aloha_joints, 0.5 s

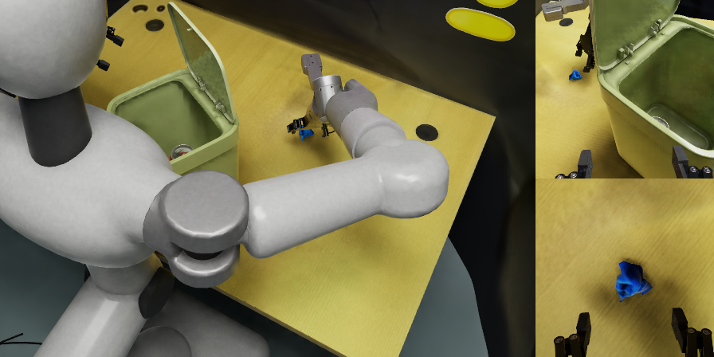R joints 84 38 -111 -80 92 34 -2, 546 -128 72, 37 31 -87, 65 -76 0, 70. L joints 55 74 -62 -119 -58 23 -67, 308 225 343, 26 -83 -50, -96 -29 0, 69. Camera -247 -454 1049, 51 28 -82, 49 -87 0
[0.962, 1.294, -1.077, -2.076, -1.009, 0.396, -1.162, 0.97, 1.462, 0.670, -1.945, -1.388, 1.610, 0.601, -0.040, 0.98]

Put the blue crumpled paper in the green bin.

[0.962, 1.294, -1.077, -2.076, -1.009, 0.396, -1.162, 1.00, 1.448, 0.654, -1.941, -1.364, 1.621, 0.596, -0.055, 1.00]
